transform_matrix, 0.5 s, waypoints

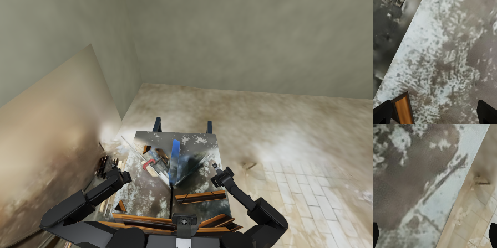R 449 -232 79, 59 0 -81, 48 -80 35, 99. L 347 398 109, 12 3 -99, 53 -85 3, 78. Camera -65 0 1085, 70 1 -71, 4 -100 2
right matrix: 0.650 0.481 0.588 0.449 0.594 -0.804 0.001 -0.232 0.474 0.349 -0.809 0.079; gripper: 0.099
left matrix: 0.839 0.531 0.115 0.347 0.532 -0.846 0.031 0.398 0.114 0.035 -0.993 0.109; gripper: 0.078

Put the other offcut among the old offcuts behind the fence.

right matrix: 0.650 0.481 0.588 0.449 0.595 -0.804 0.000 -0.232 0.473 0.350 -0.809 0.079
left matrix: 0.783 0.621 0.034 0.247 0.621 -0.784 0.023 0.416 0.041 0.003 -0.999 0.085; gripper: 0.079
